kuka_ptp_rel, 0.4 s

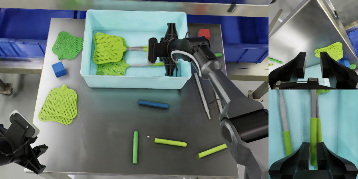R joints 19 125 -101 11 37 -83, 528 -93 35, 48 29 -83, 87 0 50, 12. L joints 7 52 -31 -24 56 57, 193 245 78, 37 -30 -88, 63 77 0, 28. Camera 16 9 842, 41 -2 -91, 2 -100 3

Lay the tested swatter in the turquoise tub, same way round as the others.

R: PTP_REL {A1 0.01, A2 -0.16, A3 0.25, A4 0.06, A5 -0.28, A6 -0.06}
R: GRIP(25.1)
L: GRIP(26.8)
